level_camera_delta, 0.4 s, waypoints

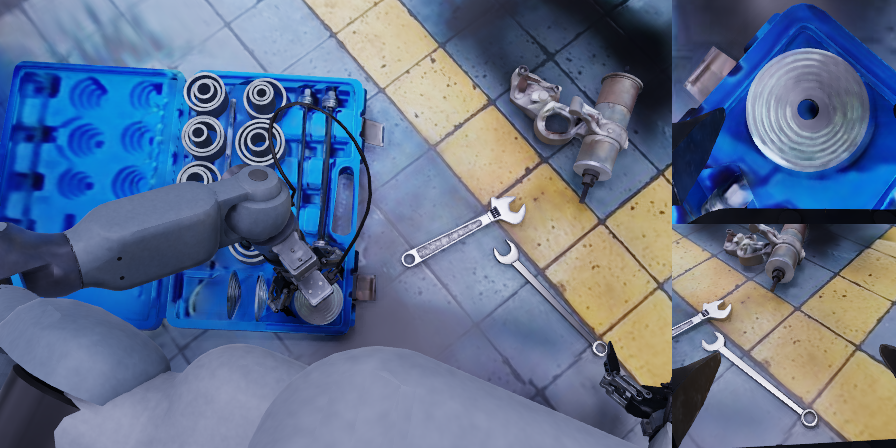R 448 967 37, 12 59 80, 99 -2 -13, 101. L -30 1131 125, 27 90 -33, -77 0 -63, 100. Camera 1203, 0 98 22, 100 0 0

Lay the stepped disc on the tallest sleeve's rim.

L499519500500500500501
